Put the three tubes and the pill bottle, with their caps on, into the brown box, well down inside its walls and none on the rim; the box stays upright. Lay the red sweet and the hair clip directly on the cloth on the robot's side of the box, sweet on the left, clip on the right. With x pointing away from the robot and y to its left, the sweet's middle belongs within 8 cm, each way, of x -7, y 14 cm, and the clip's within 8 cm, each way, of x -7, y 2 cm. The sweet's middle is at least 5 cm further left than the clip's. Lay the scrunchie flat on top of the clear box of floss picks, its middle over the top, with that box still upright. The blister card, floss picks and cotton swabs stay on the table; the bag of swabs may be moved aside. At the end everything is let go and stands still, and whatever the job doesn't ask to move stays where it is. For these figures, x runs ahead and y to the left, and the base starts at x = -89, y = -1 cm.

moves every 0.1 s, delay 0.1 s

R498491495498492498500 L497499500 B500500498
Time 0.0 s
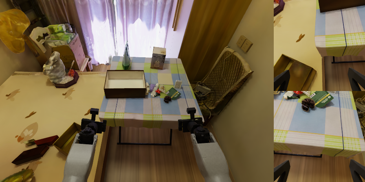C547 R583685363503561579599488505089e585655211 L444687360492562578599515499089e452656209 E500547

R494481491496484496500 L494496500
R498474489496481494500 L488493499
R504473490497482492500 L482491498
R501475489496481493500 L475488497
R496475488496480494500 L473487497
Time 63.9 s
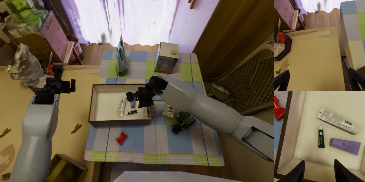C561 R509676326457590493480497598044e616625261 L406663356493562578599515498089e421642206 E500562

R531508494497507507500
R531514491496506506500
R529513495497508510500
R526508500499508509500e513504470
R528523495497505503500
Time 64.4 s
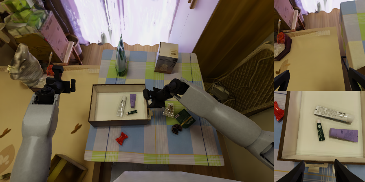C561 R523678327441581500495497600044e625627247 L405663356493562578599515498089e421642206 E500562

R521530493497503503500
R513529496498502503500
R511527498
R507523499
R503515500
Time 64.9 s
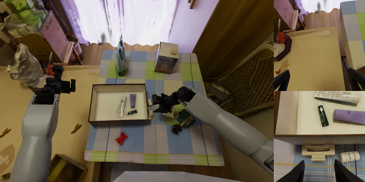C561 R531693325439579498498501600044e627628240 L406663356493562578599515498089e421642206 E500562

R500512499
R499511499
R499510499
R500509500
R500508500
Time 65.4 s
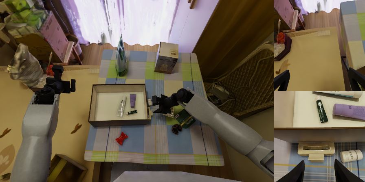C561 R531696325438579498498500600044e626629240 L406663356493562578599515498089e421642206 E500562

R500508499
R499509499
R500506499
R500503499
hold
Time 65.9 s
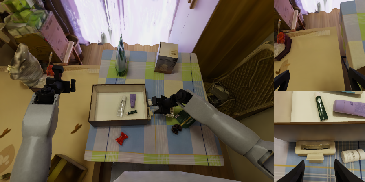C561 R531699325439579499498500600044e625630240 L406663356493562578599515498089e421642206 E500562

hold
R499514495
R499527492501499499500
R499533491
R498529492
R499520499
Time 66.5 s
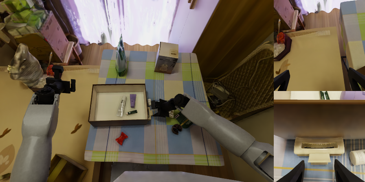C561 R531710322439579498497500600044e623632239 L406663356493562578599515498089e421642206 E500562

R500516501
R500508502500500500495
R499502501500500500495
R499499501500500500492
R500499501500500500492
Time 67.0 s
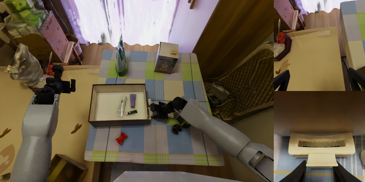C561 R531714322439579498497500600038e621633239 L406663356493562578599515498089e421642206 E500562

R500500501500500500492
R500499501500500500492
R499499500500500500495
R499499500500500500495
R505487500500500500506
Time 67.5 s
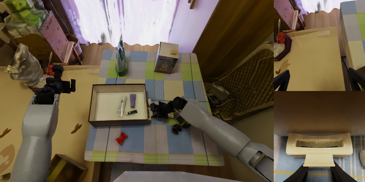C561 R531714322439580498497500600033e622632239 L406663356493562578599515498089e421642206 E500562

R511475501
R511456501
R514447503
R511465501
R506487500
